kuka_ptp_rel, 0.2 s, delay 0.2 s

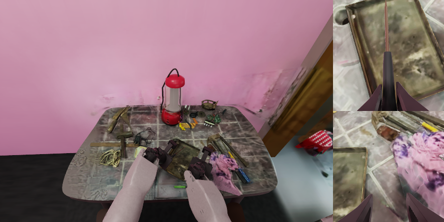R joints 0 3 16 85 -32 -24 -55, 584 -133 101, 61 -37 -70, -53 -85 -1, 42. L joints 12 6 -18 -73 -24 37 42, 626 43 76, 40 -44 -80, -74 -67 0, 18. Torso joints -135. Base. Camera 158 61 896, 72 0 -69, 0 -100 1

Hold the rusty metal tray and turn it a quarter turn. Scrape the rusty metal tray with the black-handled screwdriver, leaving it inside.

R: PTP_REL {A1 2.44, A2 -0.20, A3 -3.40, A4 3.47, A5 3.97, A6 -0.51, A7 3.06}
R: GRIP(50.2)
L: PTP_REL {A1 1.15, A2 -1.18, A3 0.06, A4 4.11, A5 -0.14, A6 -1.74, A7 -2.02}
L: GRIP(0.0)
